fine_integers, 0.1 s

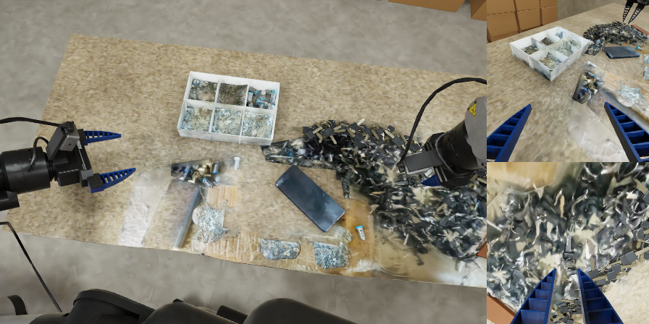R 519 -274 81, 0 0 -100, 87 50 0, 28. L 321 408 108, 62 -67 -41, -66 -72 19, 102. Camera 129 62 845, 34 10 -94, 33 -94 2
51923,-27358,8103,-15708,-27164,5,2811,32090,40816,10794,21543,-6894,12709,10220

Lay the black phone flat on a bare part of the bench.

51924,-27362,8101,-15690,-27181,-23,2712,35552,34657,9591,19995,-7379,12292,10220
